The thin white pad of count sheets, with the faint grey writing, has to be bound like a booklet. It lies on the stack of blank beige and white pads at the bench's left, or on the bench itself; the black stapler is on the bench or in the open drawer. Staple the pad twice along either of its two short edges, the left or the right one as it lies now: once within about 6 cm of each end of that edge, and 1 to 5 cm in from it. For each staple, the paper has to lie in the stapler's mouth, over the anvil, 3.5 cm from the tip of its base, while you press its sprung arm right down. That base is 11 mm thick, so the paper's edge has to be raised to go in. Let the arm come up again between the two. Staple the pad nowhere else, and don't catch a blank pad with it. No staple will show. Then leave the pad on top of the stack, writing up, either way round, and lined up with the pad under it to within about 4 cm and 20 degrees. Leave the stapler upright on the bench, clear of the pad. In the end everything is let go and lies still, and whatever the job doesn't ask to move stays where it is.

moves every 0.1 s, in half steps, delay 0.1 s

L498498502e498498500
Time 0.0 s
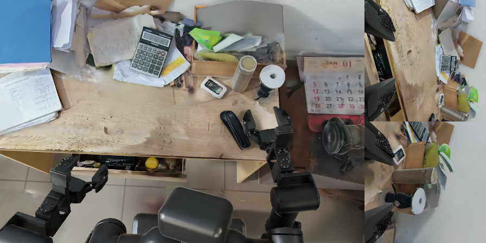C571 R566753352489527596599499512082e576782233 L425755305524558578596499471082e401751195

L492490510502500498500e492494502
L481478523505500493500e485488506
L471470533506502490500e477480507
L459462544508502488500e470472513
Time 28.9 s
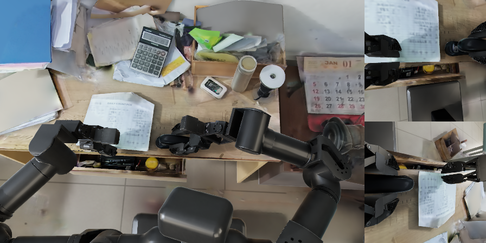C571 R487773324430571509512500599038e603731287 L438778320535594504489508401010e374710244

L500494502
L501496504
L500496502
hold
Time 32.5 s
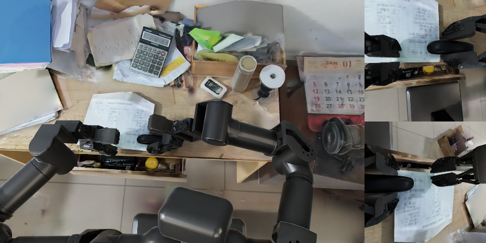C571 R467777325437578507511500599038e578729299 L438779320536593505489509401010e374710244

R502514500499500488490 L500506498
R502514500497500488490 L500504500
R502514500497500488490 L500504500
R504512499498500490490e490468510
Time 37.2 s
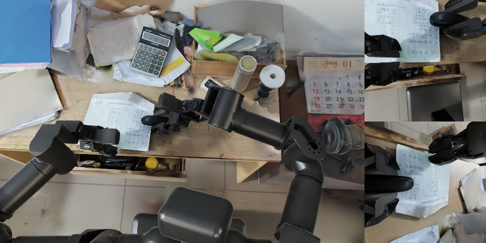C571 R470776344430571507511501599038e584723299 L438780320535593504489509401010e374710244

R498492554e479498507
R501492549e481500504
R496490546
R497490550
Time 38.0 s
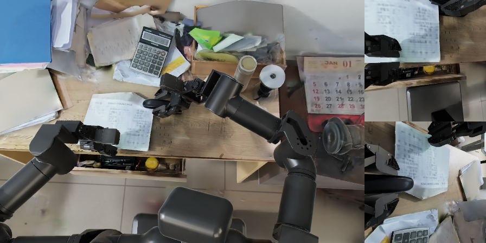C571 R471776360431572507511501599038e576720302 L438780320535593504489509401010e374710244

R495508507501500485490
R494510501500498484490
R494510501498498484490
R494506501499500488490
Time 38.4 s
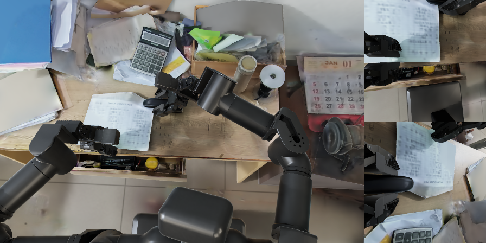C571 R471779361438579506511501599038e571717303 L438780320535593504489509401010e374710244

R494506501501500487490
R494510499500498484490
R496512499499498486490
R496510499499500494490
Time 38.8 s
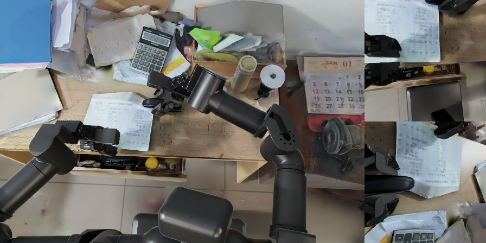C571 R471779361446584506511500599038e565714304 L437780320535593505489509401010e374710244

R497508497
R497508497
R497508497
R497508497
R497508497
R497508497
R497508497
R497508497
R497508497
R497508497
R497508497
R497508497
R497498497502500510490
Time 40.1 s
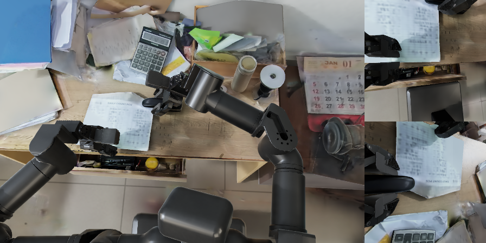C571 R471779362445583506511500599038e566714303 L437780320535593505489509401010e374710244

R497488497503500520490
R499482494502498526490 L494498499
R499480494502498526490 L490496500
R509484494502500518490 L480492503
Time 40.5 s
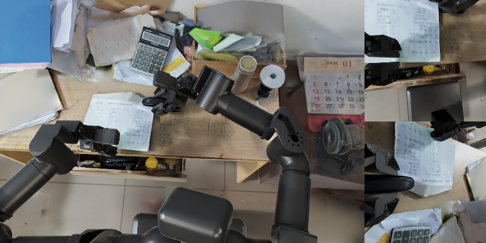C571 R471776362433574508511500599038e573718302 L437780320535593504488509401010e374710244

R519488492501500512490 L474488504
R511490493500498508490 L479490507
R511492493 L483484506
R517494492 L484476502
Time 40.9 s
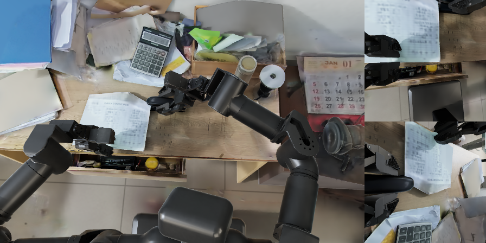C571 R475776361430571508512500599038e581720300 L433778320535593503488508401010e374711242

R523492493 L481472504
R511492493 L487480505
R509492494 L489480505502496502492
R511492493 L486474501
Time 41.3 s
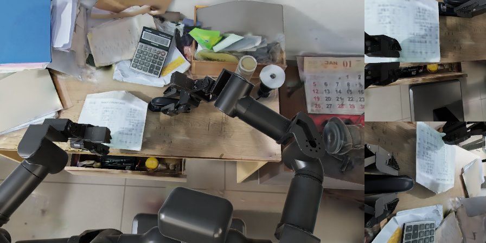C571 R481776361430571508512500599038e585720299 L431774320535594504489508401010e373711240

R515494494 L484470502
R515494493 L486470501
R506492492 L486470501
R497492495 L484468504
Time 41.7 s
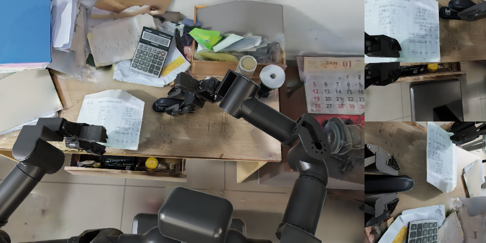C571 R484776360430571508512500599038e587720298 L428769319535594504489508401010e373711238

R493492495 L484468504
R493492495 L486470501502496500492
R491492496 L484472502
R491492496 L480472503
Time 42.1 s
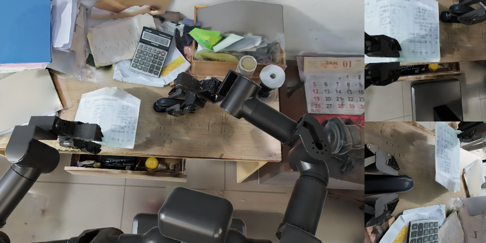C571 R484776360430571508512500599038e588720298 L426764319535594504490508401010e373711237

R493494497 L480472503
R495494497 L484478502
R496496499 L480484503502496500492
R496496501 L472486504
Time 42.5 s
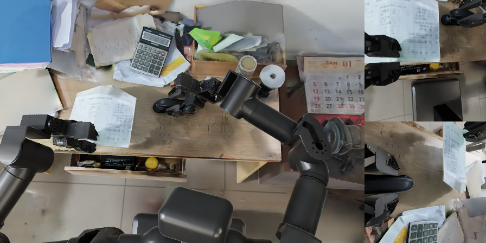C571 R484776360430571508511500599038e588720298 L422760318535594505491508401010e373711236

R498496500 L468484505
L477486505
L477492505
L472496504500498500492
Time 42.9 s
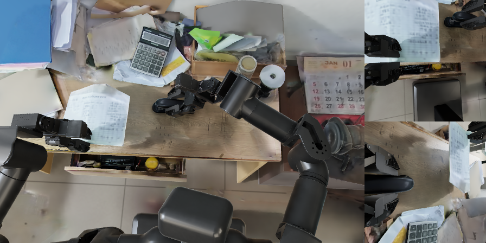C571 R483775360430571507511500599038e588721298 L417758319535594505491508401010e373711234

L466496506
L468496505502496500492
L470498503
L470498503
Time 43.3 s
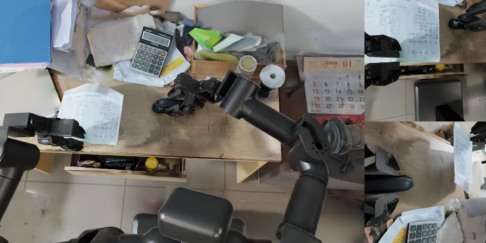C571 R483775359430571507511500599038e588720298 L411758320535593506493509401010e373711233

L468498505500496500492
L468498503
L468500503
L468500503
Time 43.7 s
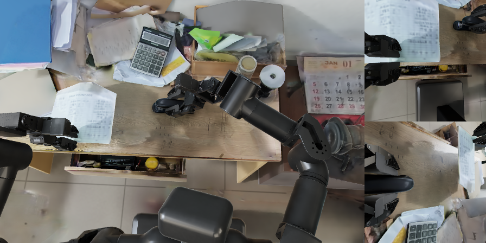C571 R483775359430571507511500599038e588720298 L406757321535593506494509401010e373712233

L468500503500496502492
L468500503
L468500503e499488496
L468500503e500488498
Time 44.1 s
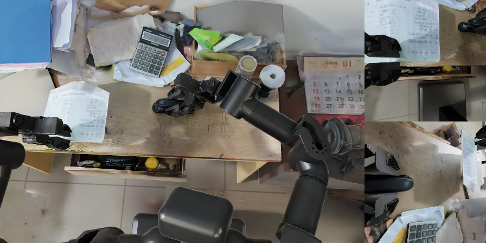C571 R483775359430571507511500599038e588720298 L398758321534594507496509401010e373711232

L470500503500496500492
L472498502
L470498503
L468498503
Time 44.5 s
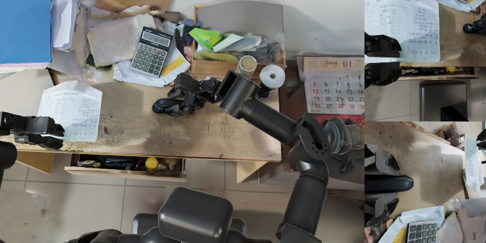C571 R483775359430571507511500599038e588720298 L393758322534594508497509400010e373710232

L470500503500498500492
L470500503
L470500503500496500492
L470500505
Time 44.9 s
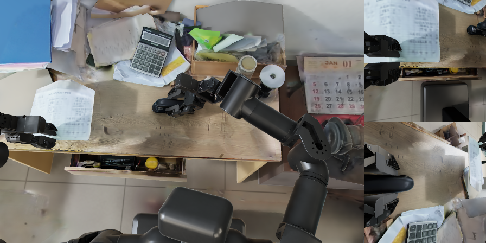C571 R483775359430571507511500599038e588720298 L387757322534594508498510400010e373710233

L470500503
L470500503
L470500503498498500492
L470500503
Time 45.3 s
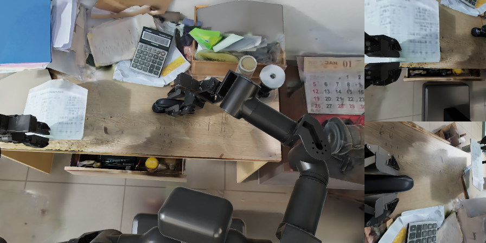C571 R483775359430571507511500599038e588720298 L382757323534594508499509400010e373710234

L470502503500498500492
L470502503
L470500503500496500492
L470500503
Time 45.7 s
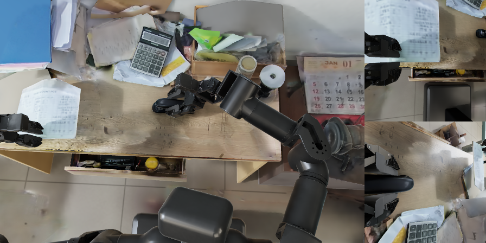C571 R483775359430571507511500599038e588720298 L375757324534594509501509400010e373710236

L470500503
L470500503
L472500502500498500492
L472500502
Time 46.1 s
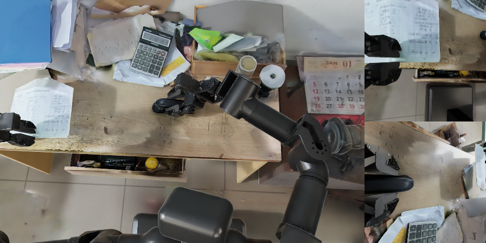C571 R483775359430571507511500599038e588720298 L369757324534594509502510400010e373709238

L472500502500498498492
L472500504
L472500504500496500492
L472500502
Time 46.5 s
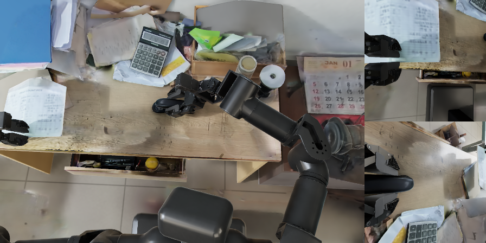C571 R483775359430571507511500599038e588720298 L363757325534594510503510401010e374708242

L470500503
L470500503
L473502506498496500492
L473504508498494500492
